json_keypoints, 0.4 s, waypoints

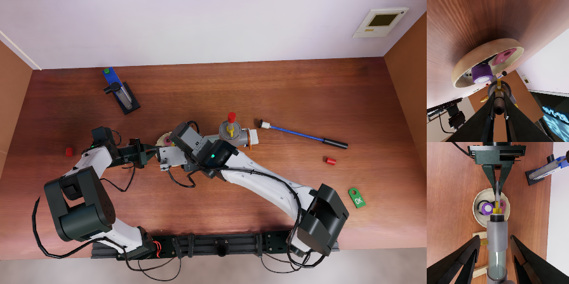R 287 109 177, 38 43 -82, 88 9 46, 41. L 331 211 79, 34 -79 -51, 88 8 47, 14. Camera 37 15 903, 35 0 -94, -4 -100 -1
{"right": {"points": [240.4, 57.4, 275.2, 259.4, 106.7, 163.2, 313.6, 112.0, 191.6]}, "left": {"points": [289.8, 306.1, 140.0, 345.7, 212.5, 87.1, 315.9, 209.9, 71.1]}}

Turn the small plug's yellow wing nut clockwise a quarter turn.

{"right": {"points": [240.5, 57.3, 275.1, 259.3, 106.5, 162.9, 314.0, 111.8, 191.5]}, "left": {"points": [291.4, 293.4, 140.9, 340.1, 199.0, 84.2, 322.3, 197.2, 75.3]}}
